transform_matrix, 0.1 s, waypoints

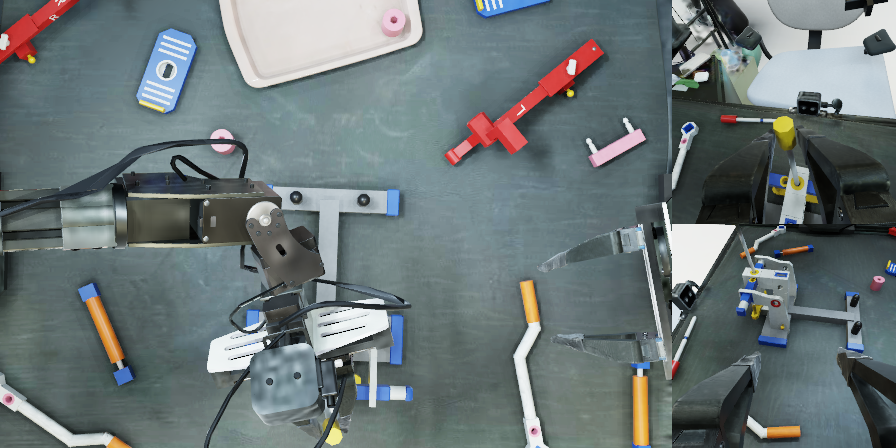R -45 -209 185, -16 91 -39, 99 16 -1, 58. L -151 1 206, -86 -25 -44, -24 97 -8, 15. Camera 3 6 871, 3 -2 -100, 0 -100 2
right matrix: -0.054 0.986 -0.156 -0.045 0.384 0.165 0.909 -0.209 0.922 -0.010 -0.388 0.185; gripper: 0.058
left matrix: -0.447 -0.236 -0.863 -0.151 -0.038 0.969 -0.246 0.001 0.894 -0.077 -0.442 0.206; gripper: 0.015

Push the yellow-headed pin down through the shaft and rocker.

right matrix: -0.051 0.985 -0.163 -0.046 0.379 0.170 0.909 -0.210 0.924 -0.015 -0.383 0.184; gripper: 0.059
left matrix: -0.475 -0.235 -0.848 -0.146 -0.071 0.971 -0.229 0.005 0.877 -0.048 -0.478 0.173; gripper: 0.000
